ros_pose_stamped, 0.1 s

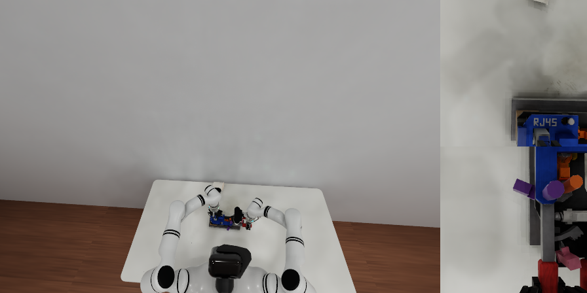R 347 -144 71, 0 1 -100, 100 -6 0, 21. L 380 72 129, -9 2 -100, -6 -100 -1, 11. Camera -51 22 1338, 66 3 -75, 4 -100 0
right_pose: {position: {x: 0.3473, y: -0.1445, z: 0.0705}, orientation: {x: -0.727, y: -0.686, z: -0.005, w: 0.003}}
right_gripper: {position: 0.0215}
left_pose: {position: {x: 0.3799, y: 0.0724, z: 0.1291}, orientation: {x: -0.999, y: 0.029, z: 0.045, w: 0.007}}
left_gripper: {position: 0.0108}

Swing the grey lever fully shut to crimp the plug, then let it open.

right_pose: {position: {x: 0.3386, y: -0.1435, z: 0.0706}, orientation: {x: -0.748, y: -0.664, z: -0.008, w: 0.005}}
right_gripper: {position: 0.0000}
left_pose: {position: {x: 0.3798, y: 0.0725, z: 0.1291}, orientation: {x: -0.999, y: 0.029, z: 0.045, w: 0.007}}
left_gripper: {position: 0.0000}
